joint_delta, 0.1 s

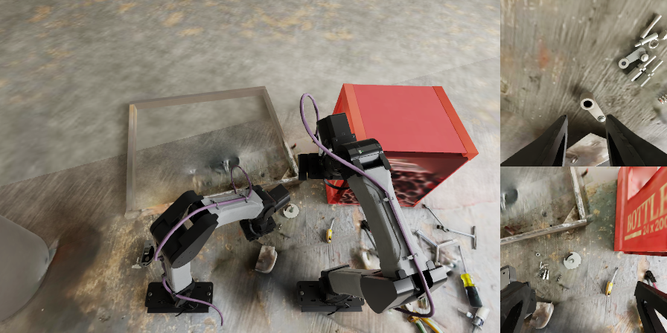R joints 15 75 91 -79 7 13, 277 -177 309, 47 -1 -88, 0 -100 1, 90. L joints -52 102 63 -52 0 -77, 184 -8 53, -1 0 -100, 42 -91 0, 33. Camera -135 32 929, 56 -2 -83, -1 -100 2

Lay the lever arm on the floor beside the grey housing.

L499509496512500495499
